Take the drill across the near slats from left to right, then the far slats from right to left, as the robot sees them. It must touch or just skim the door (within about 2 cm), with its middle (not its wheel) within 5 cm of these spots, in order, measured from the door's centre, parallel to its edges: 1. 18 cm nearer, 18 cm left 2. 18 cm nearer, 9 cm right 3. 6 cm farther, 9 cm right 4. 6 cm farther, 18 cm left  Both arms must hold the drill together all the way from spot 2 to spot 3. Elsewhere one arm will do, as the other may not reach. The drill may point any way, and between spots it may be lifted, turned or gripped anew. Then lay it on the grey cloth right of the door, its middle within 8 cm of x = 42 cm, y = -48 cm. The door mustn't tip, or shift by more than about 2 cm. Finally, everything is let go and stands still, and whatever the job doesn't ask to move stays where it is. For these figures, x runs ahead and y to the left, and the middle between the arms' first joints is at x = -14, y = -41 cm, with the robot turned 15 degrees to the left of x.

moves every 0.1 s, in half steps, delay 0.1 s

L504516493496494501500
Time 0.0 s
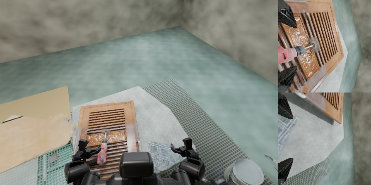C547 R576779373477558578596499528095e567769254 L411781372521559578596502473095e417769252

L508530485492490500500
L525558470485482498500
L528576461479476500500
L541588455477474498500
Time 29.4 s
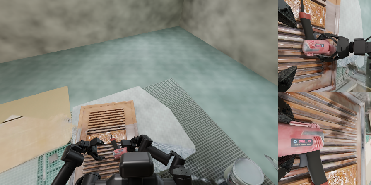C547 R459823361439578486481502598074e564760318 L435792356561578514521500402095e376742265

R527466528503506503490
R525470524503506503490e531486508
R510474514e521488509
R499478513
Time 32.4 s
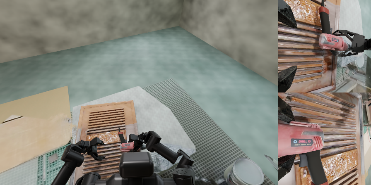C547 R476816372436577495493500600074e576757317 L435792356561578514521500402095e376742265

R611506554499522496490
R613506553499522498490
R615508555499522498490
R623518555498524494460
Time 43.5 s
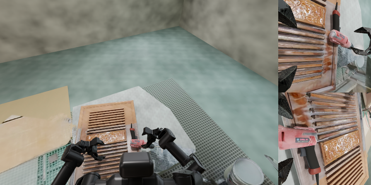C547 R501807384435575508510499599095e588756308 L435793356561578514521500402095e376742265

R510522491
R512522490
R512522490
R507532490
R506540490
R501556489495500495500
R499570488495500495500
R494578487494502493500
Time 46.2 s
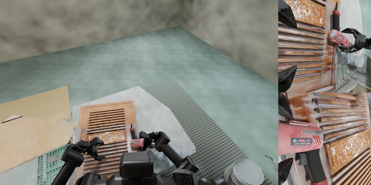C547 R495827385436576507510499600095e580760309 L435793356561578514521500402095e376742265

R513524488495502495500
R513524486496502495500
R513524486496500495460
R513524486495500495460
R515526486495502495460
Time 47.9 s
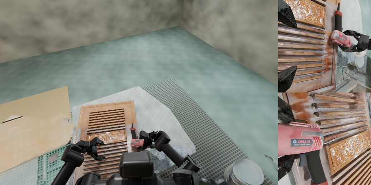C547 R496822383437578505510502599074e582759309 L435793356561578514521500402095e376742265

R507484502
R505494503
R504502501
R504502499
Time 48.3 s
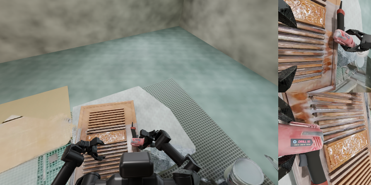C547 R497819383437578505510501599074e583758310 L435793356561578514521500402095e376742265

R504502499
R504502501
R504502499
R504502499
R504502499
R504502499
R504502499
R504502499
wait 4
R505500503
R509500504500502500490
R524500512500506500490
R536502519500508500490
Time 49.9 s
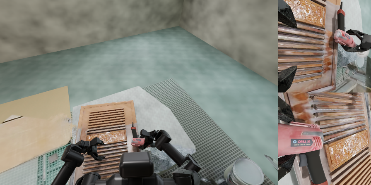C547 R498819384438578506511502599074e584758310 L435793356561578514521500402095e376742265

R554504529499508498490
R563506532499510498490
R575504539501514498490
R581502544502514499490
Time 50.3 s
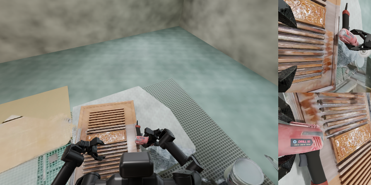C547 R508819389438578509517502599074e587756309 L435793356561578514521500402095e376742265

R582508539499514498490
R583508537499514498490
R572514534499512498490
R565522532499510498490
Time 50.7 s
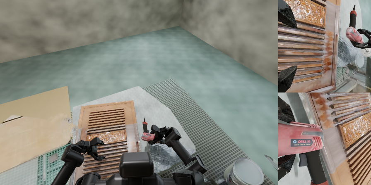C547 R523820396440579515525501597074e591754308 L435793356561578514521500402095e376742265

R550538523499508498490
R539544520500508500490
R525556514
R514564506
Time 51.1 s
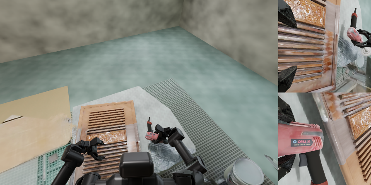C547 R532827401441579518530501595074e590754309 L435793356561578514521500402095e376742265

R507570502
R502572499
R500568500
R500564500
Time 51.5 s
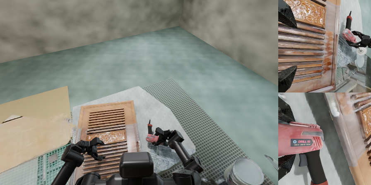C547 R533841401441579518531501595074e586756310 L435793356561578514521500402095e376742265

R501552502
R501544502
R501532504
R501526502
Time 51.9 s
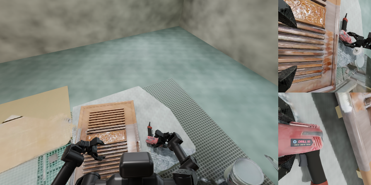C547 R533851401441579518531501595074e580758313 L435793356561578514521500402095e376742265

R501518502
R501514502
R501508502
R502508499
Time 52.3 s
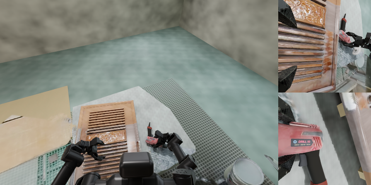C547 R533853401441579518531501595074e578758315 L435793356561578514521500402095e376742265

R503508497
R505508495
R505508495
R503508495
R503508495
R505508495
R505508495
R505508495
R505508495
R505508495
R503506495
R503506495499500498521
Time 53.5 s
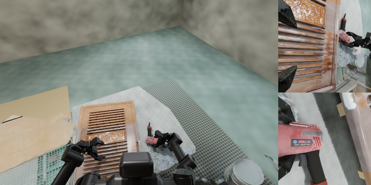C547 R533853402441578518531501595074e577757316 L435793356561578514521500402095e376742265

R503504495499500498521
R503504495499500498519
R508510492498502499510
R515498487
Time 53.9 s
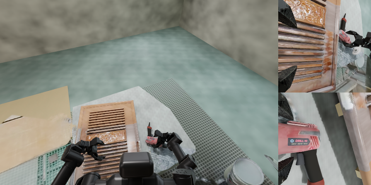C547 R532852403441578519530499595093e578757315 L435793356561578514521500402095e376742265

R521482486
R532454483
R542436478
R548426478
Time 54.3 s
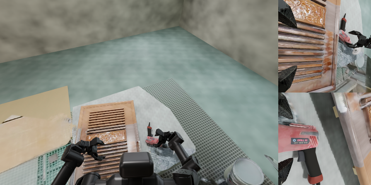C547 R535844402440578520531500595095e584757311 L435793356561578514521500402095e376742265

R547424476
R540442478
R532460483
R520488484
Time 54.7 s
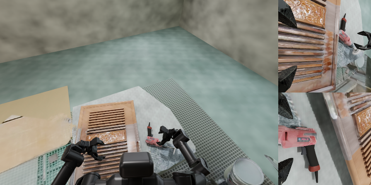C547 R542828400441578520531499595095e595753306 L435793356561578514521500402095e376742265

R511502489
R507512488
R506512490
R506512490
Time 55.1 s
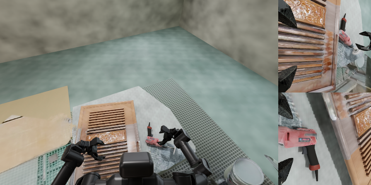C547 R543826399441578520531499595095e596752305 L435793356561578514521500402095e376742265

R506512490
R506512490
R506512490
R506512490
R506510492
R503506495
R501504498
R501504498
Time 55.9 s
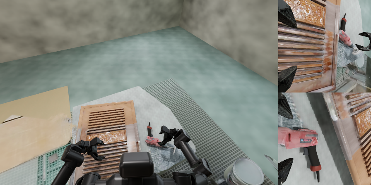C547 R543827399441578519531500595095e596752305 L435793356561578514521500402095e376742265

R501502498
hold
hold
hold
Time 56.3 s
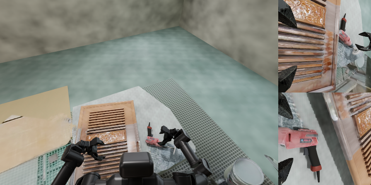C547 R543827398441579519531500595095e596752305 L435793356561578514521500402095e376742265

hold
hold
hold
hold
